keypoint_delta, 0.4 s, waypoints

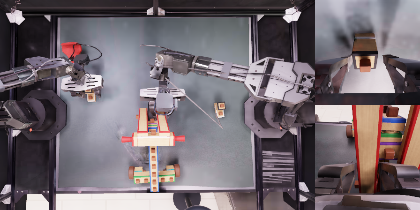R 19 711 -15, -2 55 -83, -100 -5 -1, 31. L -267 823 74, 6 94 -35, 100 -3 8, 54. Camera 846, 1 100 4, 100 -1 0

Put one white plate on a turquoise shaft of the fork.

R500508501473502502534506503 L499513498498499492489495492
